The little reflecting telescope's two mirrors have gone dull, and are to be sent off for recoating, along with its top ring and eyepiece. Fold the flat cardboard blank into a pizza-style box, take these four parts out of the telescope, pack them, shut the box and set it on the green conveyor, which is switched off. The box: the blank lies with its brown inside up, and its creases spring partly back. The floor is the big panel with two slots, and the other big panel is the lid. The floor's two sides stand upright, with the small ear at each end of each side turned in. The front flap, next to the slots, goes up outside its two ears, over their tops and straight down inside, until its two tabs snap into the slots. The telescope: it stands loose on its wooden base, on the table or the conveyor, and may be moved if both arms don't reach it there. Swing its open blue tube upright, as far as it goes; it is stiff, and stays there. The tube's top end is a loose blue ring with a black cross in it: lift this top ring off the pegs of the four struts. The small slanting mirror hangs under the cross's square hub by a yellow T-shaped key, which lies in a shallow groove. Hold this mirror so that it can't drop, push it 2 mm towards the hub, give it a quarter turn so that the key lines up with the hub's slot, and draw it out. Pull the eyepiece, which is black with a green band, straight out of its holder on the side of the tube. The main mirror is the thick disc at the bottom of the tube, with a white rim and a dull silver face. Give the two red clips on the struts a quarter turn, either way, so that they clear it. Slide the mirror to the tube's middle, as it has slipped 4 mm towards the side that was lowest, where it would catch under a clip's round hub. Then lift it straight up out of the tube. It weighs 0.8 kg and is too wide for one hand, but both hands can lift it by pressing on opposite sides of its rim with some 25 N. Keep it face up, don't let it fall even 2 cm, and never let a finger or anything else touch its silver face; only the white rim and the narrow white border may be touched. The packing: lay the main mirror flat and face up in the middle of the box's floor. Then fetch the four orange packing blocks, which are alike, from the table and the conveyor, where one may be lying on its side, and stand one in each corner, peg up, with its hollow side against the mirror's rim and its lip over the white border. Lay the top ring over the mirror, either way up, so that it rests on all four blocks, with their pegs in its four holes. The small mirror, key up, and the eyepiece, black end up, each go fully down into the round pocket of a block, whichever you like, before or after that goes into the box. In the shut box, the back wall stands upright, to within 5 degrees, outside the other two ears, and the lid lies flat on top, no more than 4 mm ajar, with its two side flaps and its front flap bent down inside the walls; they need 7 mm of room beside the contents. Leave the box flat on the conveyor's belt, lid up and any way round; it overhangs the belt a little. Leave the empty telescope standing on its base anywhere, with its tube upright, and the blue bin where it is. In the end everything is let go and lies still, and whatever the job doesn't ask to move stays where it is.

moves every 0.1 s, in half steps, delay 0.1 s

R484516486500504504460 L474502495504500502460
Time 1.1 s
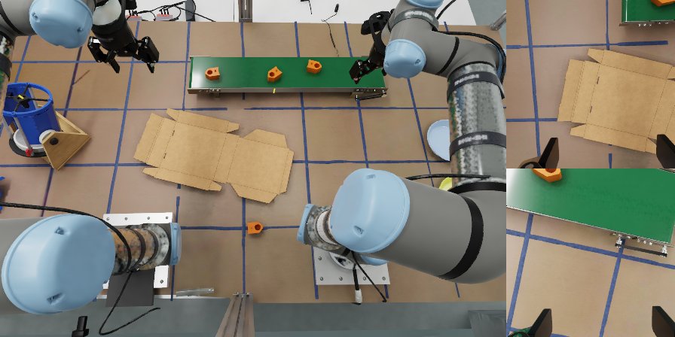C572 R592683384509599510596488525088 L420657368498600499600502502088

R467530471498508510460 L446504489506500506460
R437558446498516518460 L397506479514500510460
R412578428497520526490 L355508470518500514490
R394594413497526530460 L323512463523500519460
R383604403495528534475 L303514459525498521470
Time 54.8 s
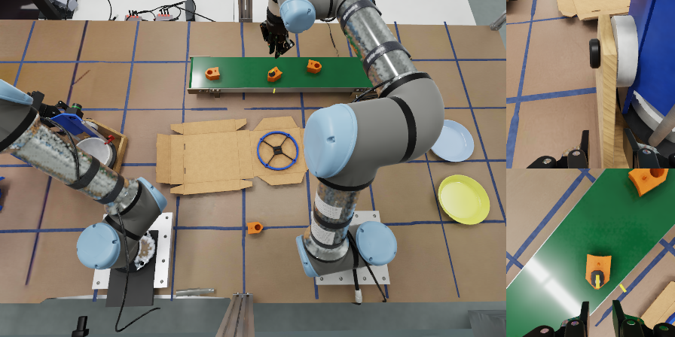C572 R519696419500600500569500427024 L339729364573567490488498401035

L467406543447524531500
L488398556425534544500
L504392564409542554500
L524396561398546559500
L539402555392550563500
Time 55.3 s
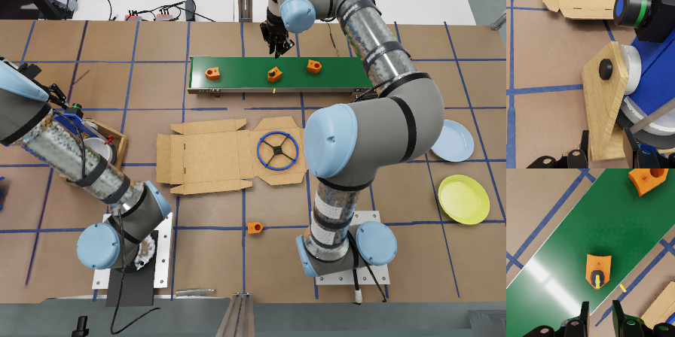C572 R519696419500600500569500427024 L336715371556570456477462411035

L555414542390552565500
L567426530388554567500
L579436520388556567500
L586442514386556567500
L584450510394554563500
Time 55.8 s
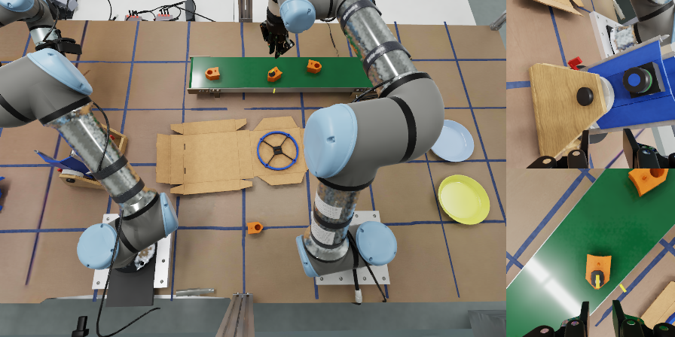C572 R519696419500600500569500427024 L347702376514536408482409462035

L580454510400550559500
L558468510427538544500
L538478507453526529500
L520488505474514515500
L510494502488508508500
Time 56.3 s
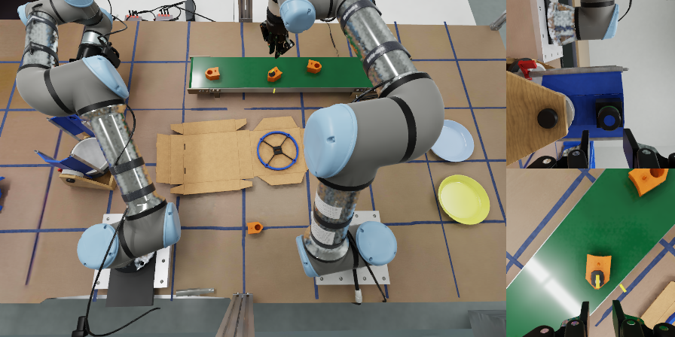C572 R519696419500600500569500427024 L355698377493503400499400498035

L504498502494504504500
hold
hold
hold
hold
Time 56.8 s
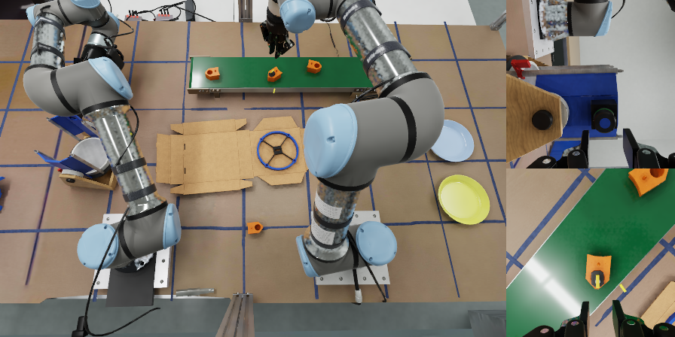C572 R519696419500600500569500427024 L356698377491499400501400501035

hold
hold
L497498478502500500510
L493496456502500500510
L492494442500500500510
L490494434500500500510
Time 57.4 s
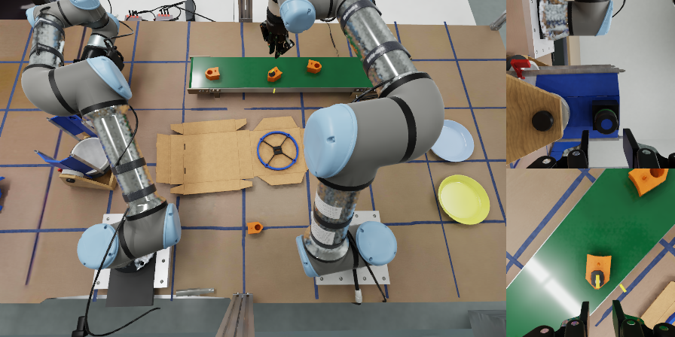C572 R519696419500600500569500427024 L355698373491500400500400500043

L492496434
L492496436
L495496452
L497496466
L499496480
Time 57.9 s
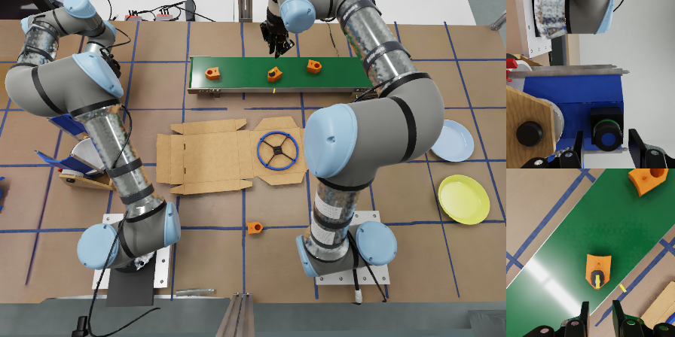C572 R519696419500600500569500427024 L355698365491499400500400500045

L498498490
L500498496
hold
L500498498500500500460
L500498500500500500460
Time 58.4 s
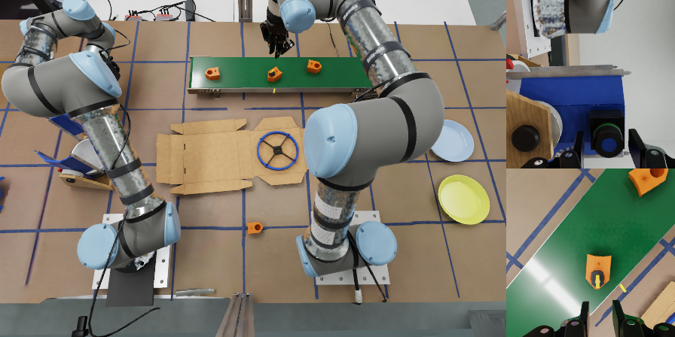C572 R519696419500600500569500427024 L354697364491500400500400500045

L500498500500500500460
hold
L500500500500500500468
L500500500500500500473
L500500500500500500473
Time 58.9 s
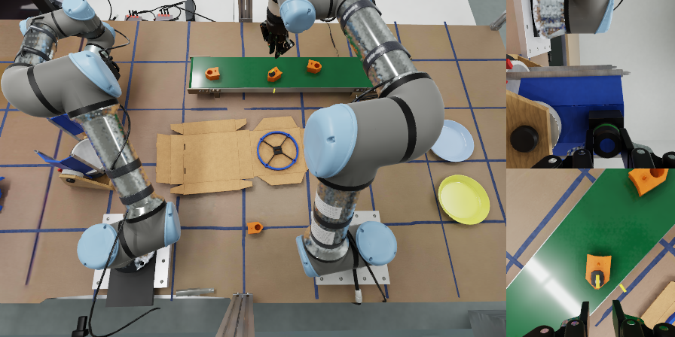C572 R519696419500600500569500427024 L354697364491500400500400500028

L500500500500500500473
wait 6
L500500508
L502500518
L501500526
L503502530
L505502536
L505502538
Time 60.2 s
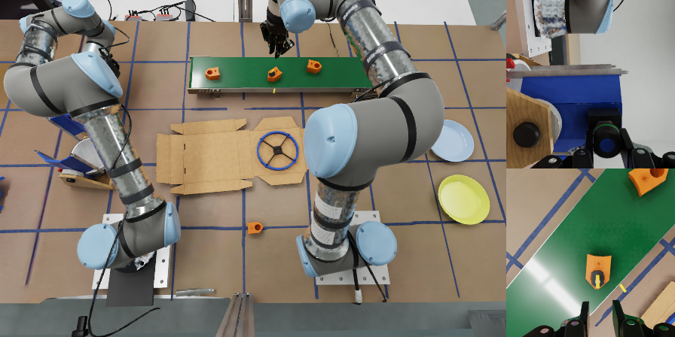C572 R519696419500600500569500427024 L354697367491500400501400500028

L513502548502500500490
L518502557506500498490
L540504559518496496490
L562504560530494493490
L604504567554488487490
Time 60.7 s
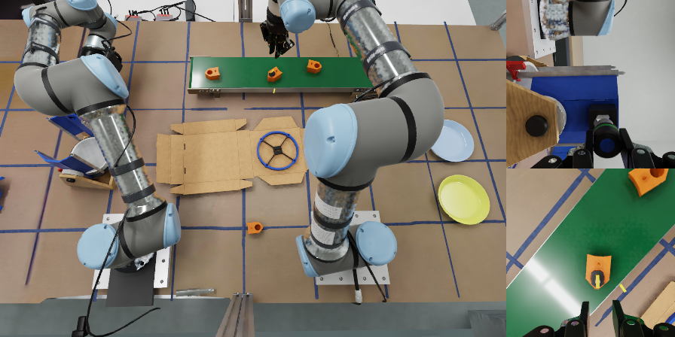C572 R519696419500600500569500427024 L359697376492506401499400494028

L638506576572484484490
L666502585589482480490
L684502593599480479490
L693506597603480477490
L697510599603480477490
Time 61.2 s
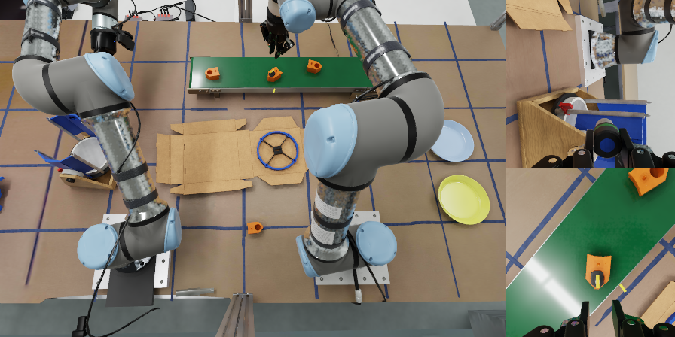C572 R519696419500600500569500427024 L383698388505549413493413451028

L695516599599480479490
L693520597597480479490
L689526595591482480490
L688530593589482480490
L686534591585482480490
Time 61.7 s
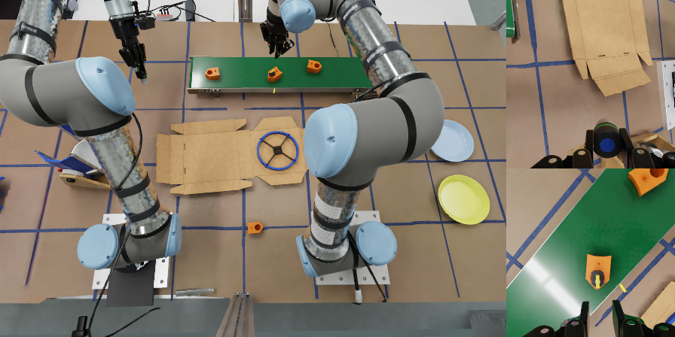C572 R519696419500600500569500427024 L409701401518581444493445417027

L686536591585482480490
L684536589583482480490
L684536589583484480490
L664532579572486484490
L642526566562488486490
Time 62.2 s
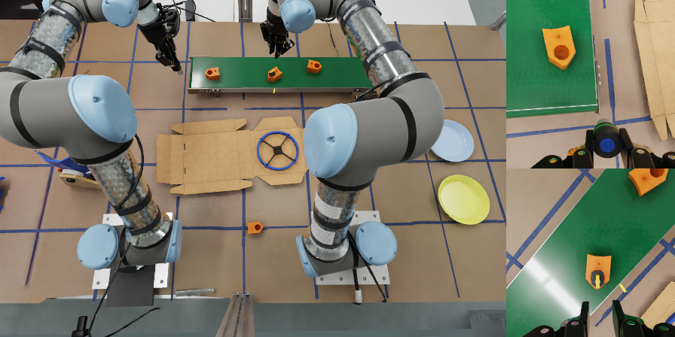C572 R519696419500600500569500427024 L436707415529595486498486401027

L601518545544492489490
L565510526528494493490
L536504513516496496490
L520502507508498498490
L510500502
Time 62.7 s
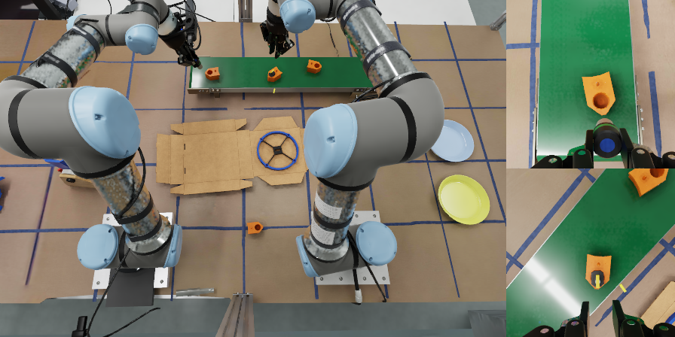C572 R519696419500600500569500427024 L448709421533594505502505400027

L506500500
hold
hold
hold
hold
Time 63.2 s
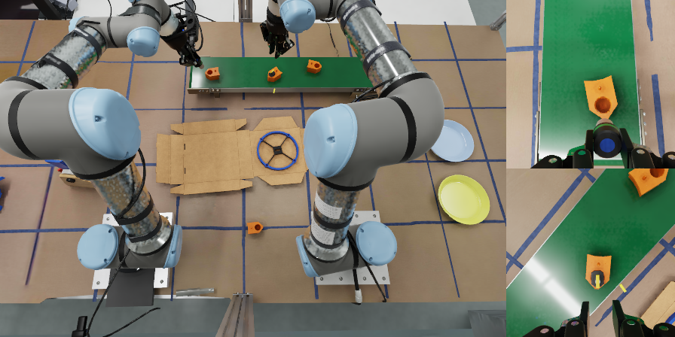C572 R519696419500600500569500427024 L449710421534594506502505400027

hold
L514510500
L530520501
L546530503
L556538504502500500490
L544536503
L532534503
L518530500
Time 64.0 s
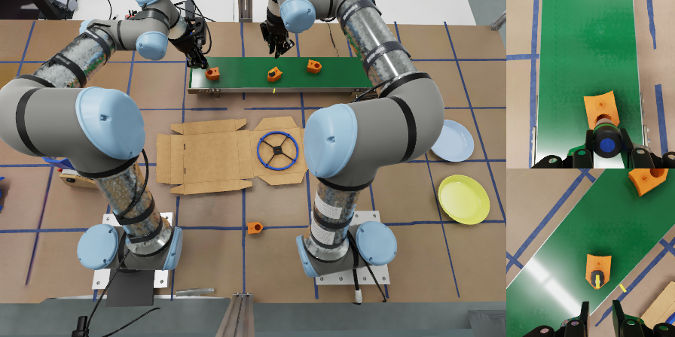C572 R519696419500600500569500427024 L455713421534594506502506400027

L508526500
L502520500
L500518500
L496514500
L492512500
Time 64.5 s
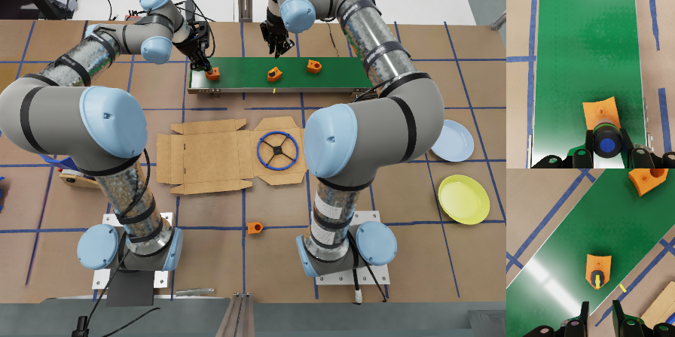C572 R519696419500600500569500427024 L456716421534594506502506400027

L490510498500500502490
L486510498498500504490
L490508500496500516490
L494506500495500528490
L500506502493500540490
